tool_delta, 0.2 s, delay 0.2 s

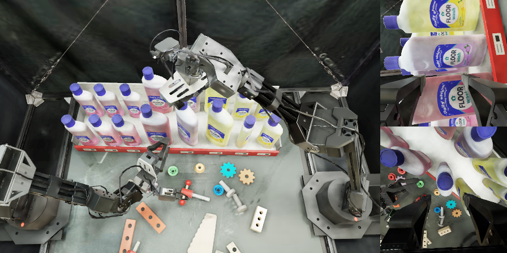R -17 597 372, -13 98 15, 76 0 64, 53. L -83 739 300, 57 15 81, -10 99 -11, 53. Camera 875, -1 90 44, 100 2 0

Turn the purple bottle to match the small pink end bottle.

R502496504501500498501 L500499501501500499501
